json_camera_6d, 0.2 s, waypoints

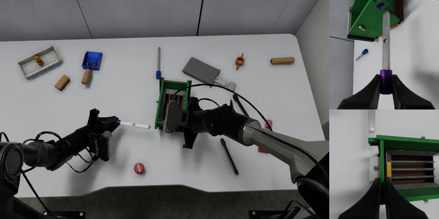R 41 45 806, -44 12 89, 14 -97 20, 5. L -160 41 837, 62 -35 71, -9 86 50, 17. Camera 853, -1 -40 -92
{"right": {"position": [0.041, 0.045, 0.806], "rotation": [-0.888, -0.210, -0.410, 0.136, -0.970, 0.200], "gripper": 0.005}, "left": {"position": [-0.160, 0.041, 0.837], "rotation": [0.782, 0.375, -0.497, -0.094, 0.860, 0.502], "gripper": 0.017}}

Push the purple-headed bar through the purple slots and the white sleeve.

{"right": {"position": [0.041, 0.045, 0.806], "rotation": [-0.888, -0.209, -0.410, 0.136, -0.970, 0.200], "gripper": 0.000}, "left": {"position": [-0.150, 0.039, 0.834], "rotation": [0.780, 0.378, -0.499, -0.085, 0.853, 0.514], "gripper": 0.000}}
